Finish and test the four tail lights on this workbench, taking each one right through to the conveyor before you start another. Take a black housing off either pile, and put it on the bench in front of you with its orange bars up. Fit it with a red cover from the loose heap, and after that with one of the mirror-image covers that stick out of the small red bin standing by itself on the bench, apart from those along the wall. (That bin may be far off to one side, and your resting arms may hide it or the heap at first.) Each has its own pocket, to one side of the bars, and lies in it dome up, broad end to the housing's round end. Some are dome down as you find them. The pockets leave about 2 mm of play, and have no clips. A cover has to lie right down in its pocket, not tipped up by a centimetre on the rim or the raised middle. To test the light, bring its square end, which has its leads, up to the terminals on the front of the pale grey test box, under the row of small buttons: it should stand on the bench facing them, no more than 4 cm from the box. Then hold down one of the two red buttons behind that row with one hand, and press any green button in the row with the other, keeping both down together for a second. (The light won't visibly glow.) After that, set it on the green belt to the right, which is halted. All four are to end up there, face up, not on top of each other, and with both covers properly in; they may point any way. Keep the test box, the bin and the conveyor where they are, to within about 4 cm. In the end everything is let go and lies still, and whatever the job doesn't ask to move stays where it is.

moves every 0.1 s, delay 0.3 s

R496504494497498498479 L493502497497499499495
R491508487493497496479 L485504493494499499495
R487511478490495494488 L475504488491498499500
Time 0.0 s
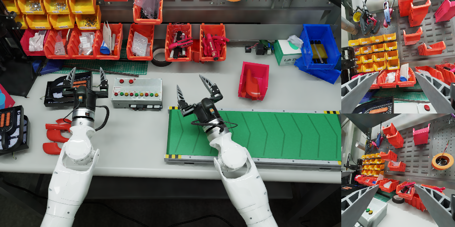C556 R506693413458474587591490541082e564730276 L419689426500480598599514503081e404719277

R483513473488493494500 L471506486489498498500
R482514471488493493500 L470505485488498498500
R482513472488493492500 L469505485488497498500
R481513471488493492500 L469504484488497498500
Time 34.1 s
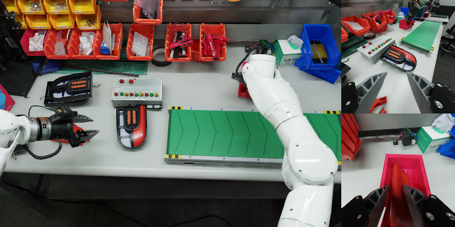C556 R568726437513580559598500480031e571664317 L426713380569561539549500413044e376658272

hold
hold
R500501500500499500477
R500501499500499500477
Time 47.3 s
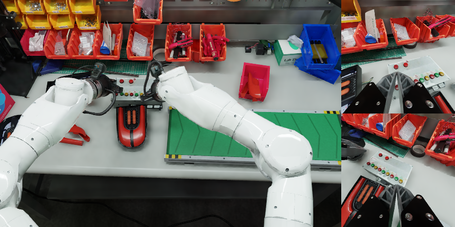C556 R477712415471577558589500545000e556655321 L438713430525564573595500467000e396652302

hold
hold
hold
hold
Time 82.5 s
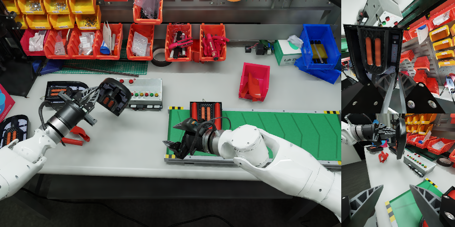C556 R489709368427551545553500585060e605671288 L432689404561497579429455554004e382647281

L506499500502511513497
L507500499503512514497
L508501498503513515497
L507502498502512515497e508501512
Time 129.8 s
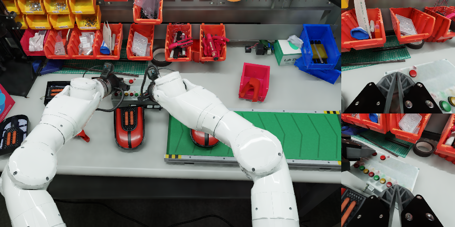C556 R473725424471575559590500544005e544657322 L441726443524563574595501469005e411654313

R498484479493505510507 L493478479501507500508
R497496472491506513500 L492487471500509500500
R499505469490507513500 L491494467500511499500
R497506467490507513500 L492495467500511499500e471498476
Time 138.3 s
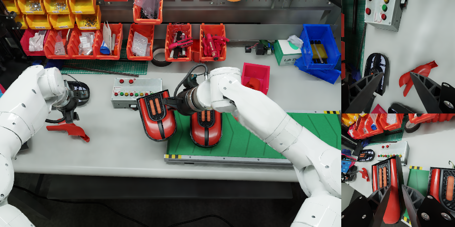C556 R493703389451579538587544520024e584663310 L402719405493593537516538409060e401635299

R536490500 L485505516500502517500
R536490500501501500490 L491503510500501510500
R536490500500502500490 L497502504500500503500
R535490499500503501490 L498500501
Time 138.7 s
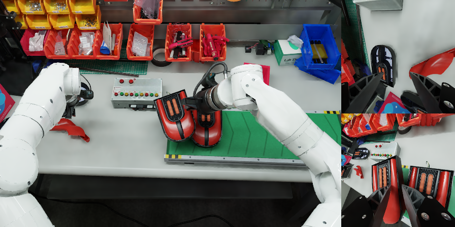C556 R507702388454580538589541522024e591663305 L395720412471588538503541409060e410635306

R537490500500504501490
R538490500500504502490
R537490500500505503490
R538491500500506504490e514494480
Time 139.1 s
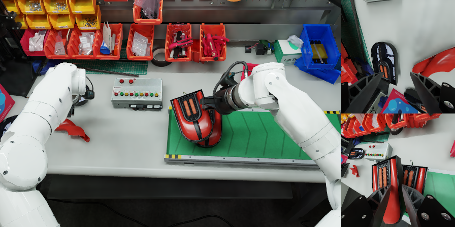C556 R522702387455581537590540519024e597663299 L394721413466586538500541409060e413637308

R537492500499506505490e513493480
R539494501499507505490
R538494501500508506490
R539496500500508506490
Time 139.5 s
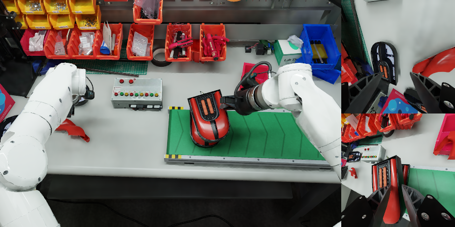C556 R536701386455581538589544513024e602662291 L394721413466586538500540409060e413637308

R540496499500508507490e511487475
R539501500500508507490
R538505500501508506490
R523502501501505504490
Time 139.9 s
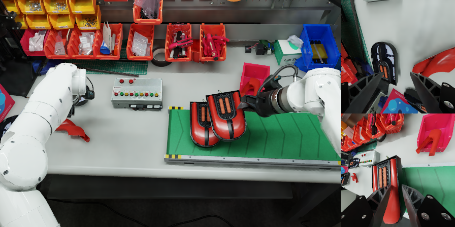C556 R550702385452578540586551504024e607659283 L394721413466586538500541409060e413637308

R513506502501503503490
R508510503
R511514501500502501490
R507507501
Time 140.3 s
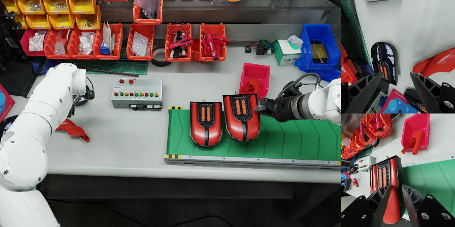C556 R562706384451575544583556497024e610657276 L394721413466586538500541409060e413637308

R504504503
R502504504
R502505503
R502503503
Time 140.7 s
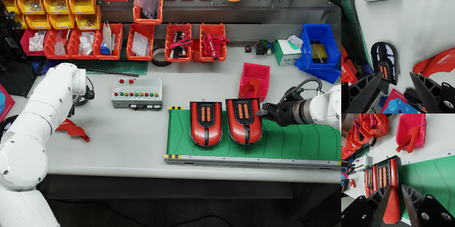C556 R564711384451575543582556495024e610659275 L394721413466586538500541409060e413637308

R501502503
R501502503
R501502503
R501500503
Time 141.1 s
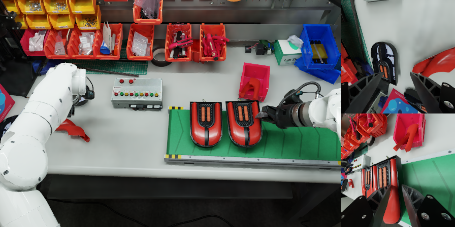C556 R565715384451575544582557495024e610660275 L394721413466586538500541409060e413637308

R501497503
R500495503e500495498
R501494503e500495498
R500493504
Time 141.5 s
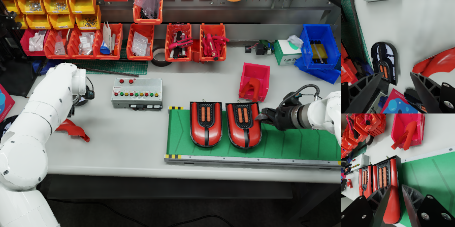C556 R565718384451575543582557495024e610660275 L394721413466586538500541409060e413637308

R498491504
R499495503
R500498501
hold
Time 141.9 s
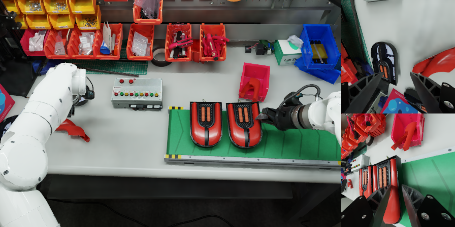C556 R565717384451575544582557495024e610660275 L394721413466586538500541409060e413637308

hold
hold
hold
hold
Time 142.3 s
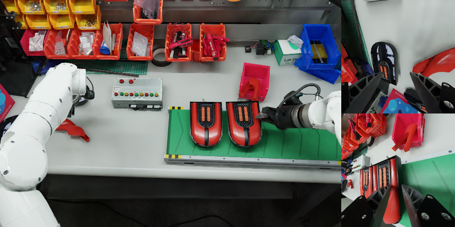C556 R565717385451575545582557495024e610659275 L394721413466586538500541409060e413637308

R500504499501501502490
R500508498
R501512495
R500510496499500501490
R500508498
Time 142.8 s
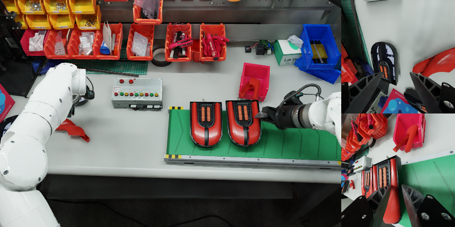C556 R565717385450573546581559496024e611660274 L394721413466586538500541409060e413637308

R501509499
R502510499
R502509499
R502507498
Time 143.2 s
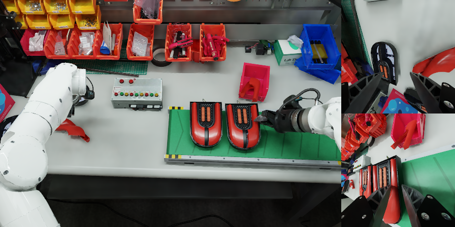C556 R565720384449573546580560495024e611661274 L394721413466586538500541409060e413637308

R502507498
R502507498
R502507498
R502507498
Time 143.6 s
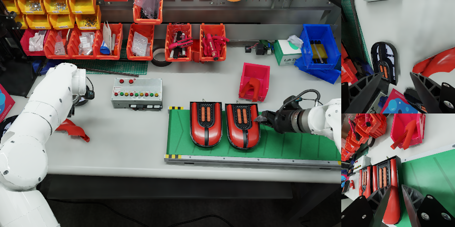C556 R565720384448572546580560496024e611661273 L394721413466586538500541409060e413637308

R502507498
R502507498
R502507498
R502507498499500499528 L496506504502498500467
R502507498499500499528 L493513508504496500467
R507496493499500499519 L493518508504495500478
R510485490 L494516507504495500495
R509481493 L496511505503497500500
R506485496 L497511505
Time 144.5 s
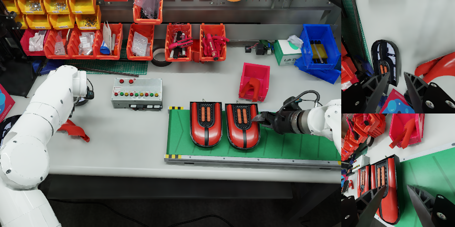C556 R565721383449573546580560495049e611661273 L391724415464584540504544410029e413639309

R505489496 L496512506
R504490496 L496512505
R503491497 L497510504
R503493498 L498508504
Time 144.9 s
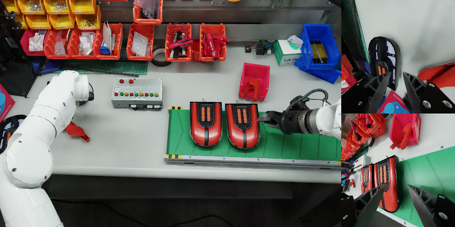C556 R569716380449573546580559495050e612661270 L389728418462583542507547412027e413643311

R503494498 L499507504
R503494498 L499506504
R503494497 L499506504
R502495497 L499506503
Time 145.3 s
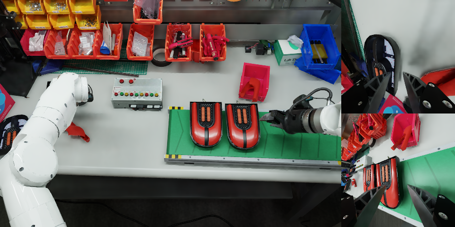C556 R570713379449573546580559495050e612661269 L387732419462583541507547412027e414646313

R501496499 L500504502
R500498500
hold
hold
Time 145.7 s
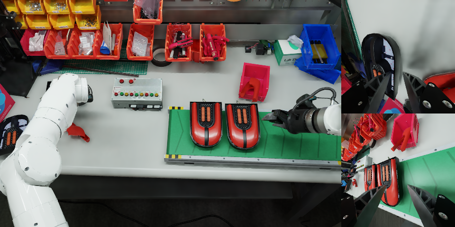C556 R571712379449573546580560495050e613659268 L386734420462583541507547412027e415649314

hold
hold
hold
L500500500500500500473
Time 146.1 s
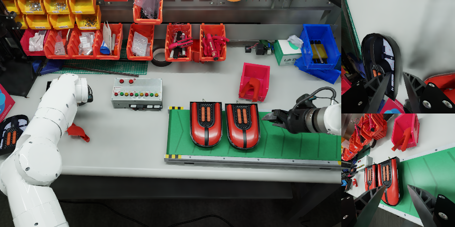C556 R571711378449573546580560495050e612658268 L386734421462583542507547412027e415649314

L500500500500500500473
L501501499500500500486
L501501499500500500488
L501501499499500500488
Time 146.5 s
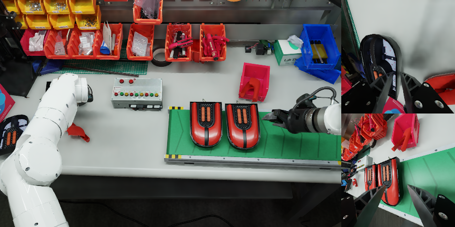C556 R571711379449573546580559495050e612658268 L386734421462583542507547412014e415649314

L501501499499500500488
hold
hold
hold
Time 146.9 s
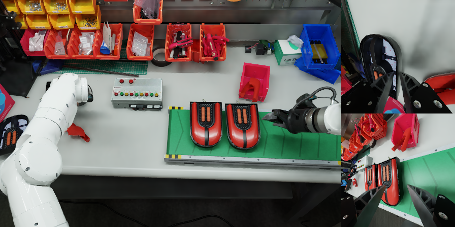C556 R571711379449573546580559495050e612658268 L387734421462583541507547412012e415649314

hold
R492499499501499498510 L500492500
R483497498503498496510 L500484500
R471495497505496493506 L500471500
R467494496506495491500 L499461501502501501493
R463493495506494491500 L503458500503507504493
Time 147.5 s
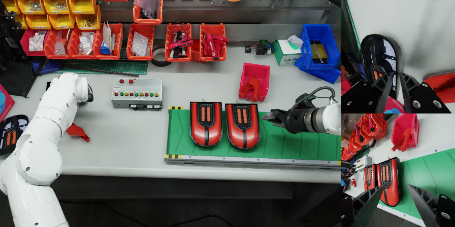C556 R570711379450573546582558496057e612658268 L387733420463583541507546412010e415648313

R463493495506495492500 L507461496502512506493
R462494496506494492500 L513470492502516507493
R462495495506493492500 L514474491503517508493
R463497495507493492500 L515480489503517508493
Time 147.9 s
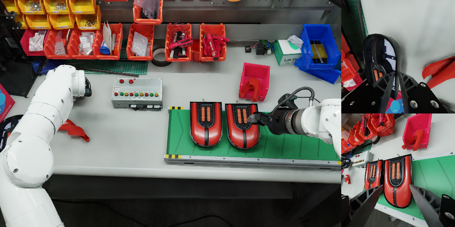C556 R558710377457575550588547505060e612657267 L389721419463582544500547412008e413640310

R464497495507493492500 L515480490503518508493
R463499495507493493500 L515483489502518508493
R463499495507492493500 L515484489501517507493e485488479
R463502494507492494500 L515487489500518507493e486492480
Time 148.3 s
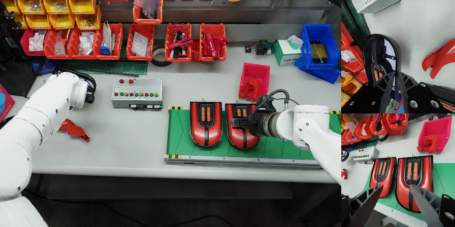C556 R544708376461575554592536516060e611655270 L396713415467577555473548416008e408630301

R463502495507492494500 L516488490500518506493
R464504494507491495500 L517490490499518505493
R464504494507491495500 L515492490499517505493
R464506493507491496500 L515493490499517506493
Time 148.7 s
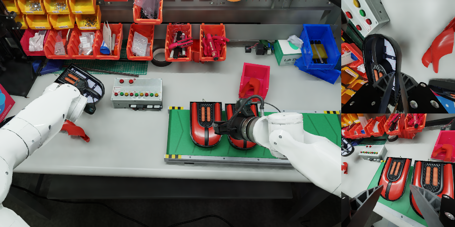C556 R530707375463572558593525528060e609652274 L404710411475574562447543427008e403625293

R463505493507490497500 L515495489498518506493
R463507493506490498500 L516496489497518505493
R464507494506490498500 L515498490496517504493
R464508493506489498500e492505518 L516500490495517504493
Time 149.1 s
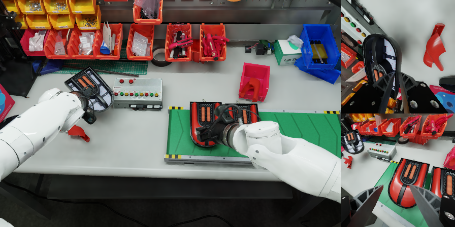C556 R517708374460568562590515542060e606649280 L412709406486575565426536443007e401622287

R464508493506489499500e492507518 L516501490494516504493
R463510493506489501500 L516503490493516504494
R464511493505489501500 L516504491493516504494e500503503
R465512493504489501500 L517508491492516503494e502505508
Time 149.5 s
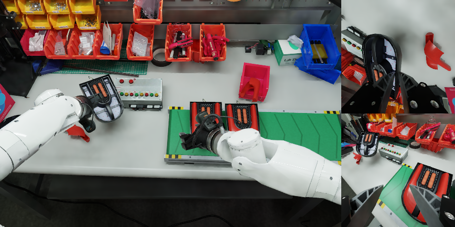C556 R503710372453563562583507555060e603649287 L420711400499580560412527462007e400621285

R467512495505490501500 L519512491491515502494
R469512495505490501500 L518515491490514503494
R470513494504490501500 L519518491490514503494
R483508497502495500500 L516519493491512503494
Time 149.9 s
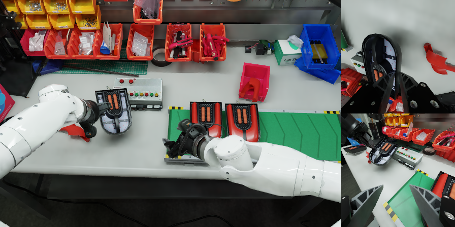C556 R489713370443556560573503568060e599650294 L428715394509587548404520482007e401622287

R495505498 L512518495493509502494
Re501506500 L508513498495506502494
Re502506500 L503511501497503501494
L501510504
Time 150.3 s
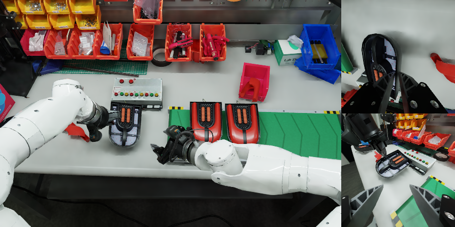C556 R480716369436553556566500575060e595652299 L436723389514594532401515498007e405624294

L499509503
L500507503501501500494
L500506502
L500503502
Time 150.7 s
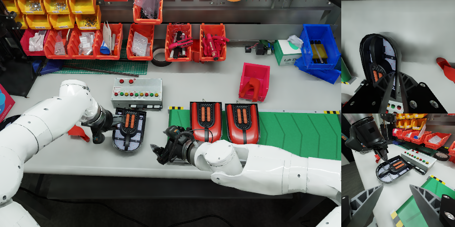C556 R479716369437553556566500575060e595653299 L438729388514595527401514502006e407626297

L499503503e505499503
L499505503e506499503
L497506503
L497503503
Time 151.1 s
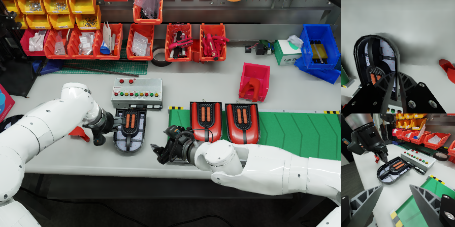C556 R480716369437553556566500575060e595653299 L439732388515595527401514503005e407627298

L498501502
L498499502
L498499502
L498499502
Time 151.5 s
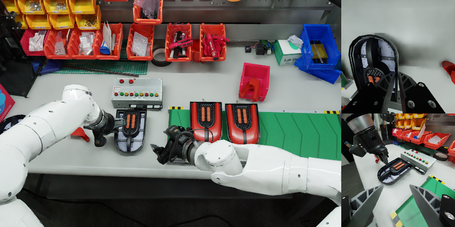C556 R480716369437553556566500575060e595653299 L439734388515595527401514503004e408627299

L498499502
L498499502
L498499502
L499499502
L499499502
L499499502
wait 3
L502501502500495500497
L504503503501491501497
L505503502501492501497
L504502499500496500498
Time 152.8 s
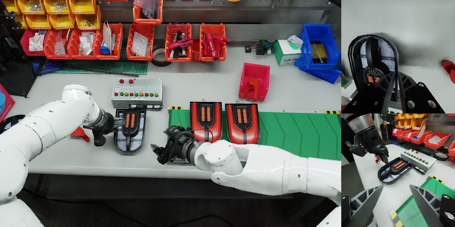C556 R480716369437553556566500575060e595653299 L438733389514595528401514501003e409627299

L503502498
L502502497
L502501497
L502501498
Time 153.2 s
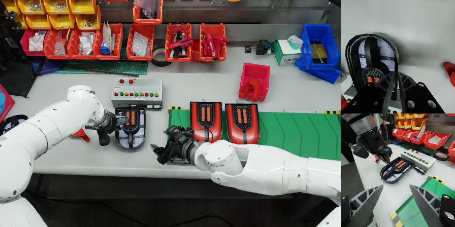C556 R480716369437553556566500575060e595653299 L439734390510595531401513493003e411626300

L502502498
L502501498
L502501498
L502501498500500499520
L502501498500500500520
L500501499500500500515
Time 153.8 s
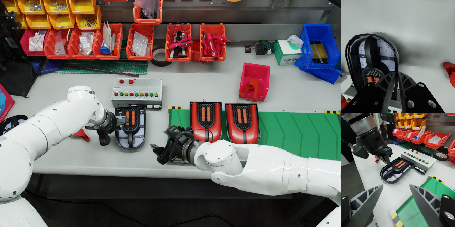C556 R480716369437553556566500575060e595653299 L439734390510595531401513492003e411626300

hold
hold
hold
hold
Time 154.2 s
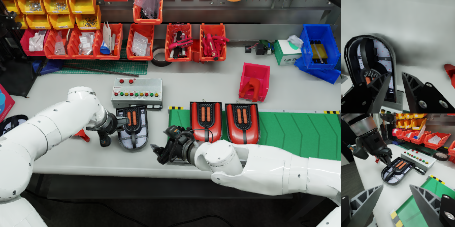C556 R480716369437553556566500575060e595653299 L440734389511595530401513492021e411626300

L499491498
L498483496
L493474494499498500500
L489470493498496500500
L481477496496490500500
